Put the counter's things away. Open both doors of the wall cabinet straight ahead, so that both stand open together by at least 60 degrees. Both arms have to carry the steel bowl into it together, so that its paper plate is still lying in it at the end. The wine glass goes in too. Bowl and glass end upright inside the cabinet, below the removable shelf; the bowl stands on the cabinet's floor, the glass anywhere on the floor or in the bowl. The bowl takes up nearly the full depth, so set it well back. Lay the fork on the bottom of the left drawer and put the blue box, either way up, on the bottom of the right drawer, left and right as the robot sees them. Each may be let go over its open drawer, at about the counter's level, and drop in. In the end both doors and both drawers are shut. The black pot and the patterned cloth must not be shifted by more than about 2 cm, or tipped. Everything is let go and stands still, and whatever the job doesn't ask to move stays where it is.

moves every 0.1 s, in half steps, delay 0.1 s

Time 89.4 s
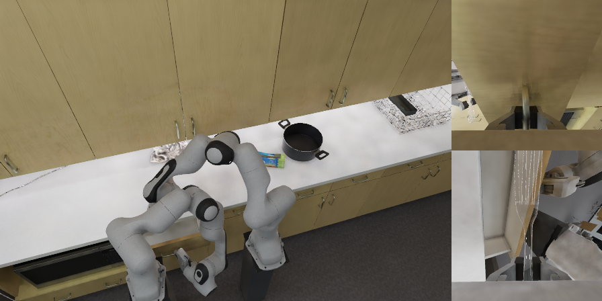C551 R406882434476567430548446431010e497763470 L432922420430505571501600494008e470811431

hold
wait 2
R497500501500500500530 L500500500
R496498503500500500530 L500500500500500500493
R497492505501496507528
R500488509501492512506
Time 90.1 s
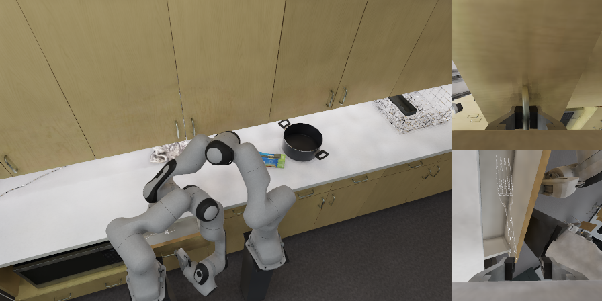C551 R406882434476568430548446431038e498762470 L432922420430505571501600494008e470811431

R506472516504480529500
R513456524505468545500
R521440535509456560500
R527432544513450570500
R536432550516446577540
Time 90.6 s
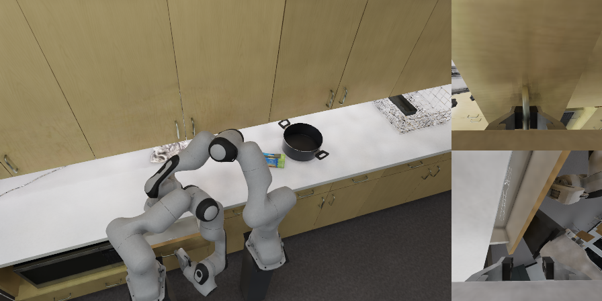C551 R407875438473564428571464440038e504760473 L432922420430505571501600494008e470811431

R539436552519446580540
R549450555523446582526 L496500513
R556460558525448581505 L494502526
R567474563529450583500 L482502560
R573482569530452581500 L473502589496498498493
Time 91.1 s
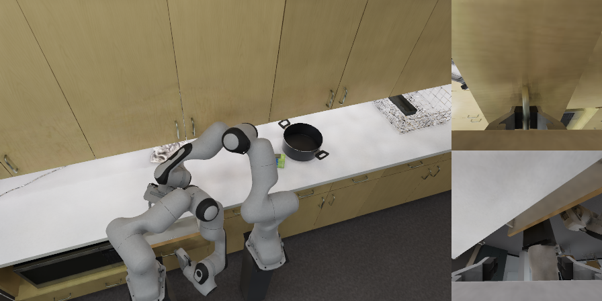C551 R415867448467560427593506463078e517757480 L432922422430505571501600495008e470810431

R584490574532454582500e607502540 L466502617e468458538
R589494578533458583500e614508539 L462502630493496497493e461450544
R597496584535462584500 L463502622493496497493
R605498591538466583500 L468502607491496496493
R614496599541472584500 L478502574491496496493
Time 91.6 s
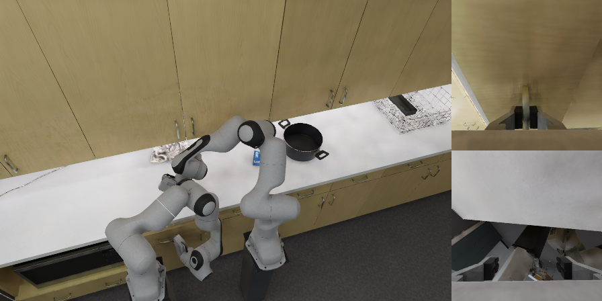C551 R435867465458558430582557498076e540756485 L425922445430502572500600497008e465806436

R618496606543476585500 L486502547491496496493
R622494612549482583500 L492502525491498496493
R622492614552486581500 L496502518493498497493
R623486617559490575500 L496502518493498497493
R622484619564494571500 L494502522493498497493
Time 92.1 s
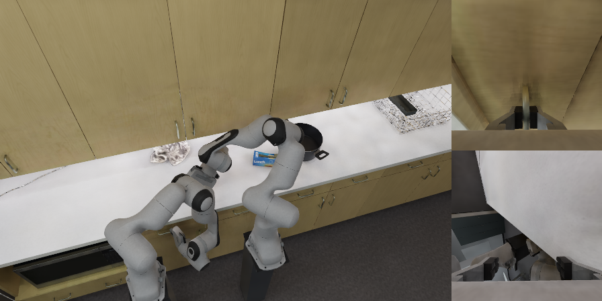C551 R459868484444555438552581526076e565757485 L422922452430503571501600496008e462804440

R622480619570496562500 L493502523493498497493
R622478619572498557500e647530429 L492502525495498497493
R624476620575498547500e629524420 L492502525495498497493
R626476621578500540500 L492502525495498497493
R629476620578498531500 L492502525495498497493
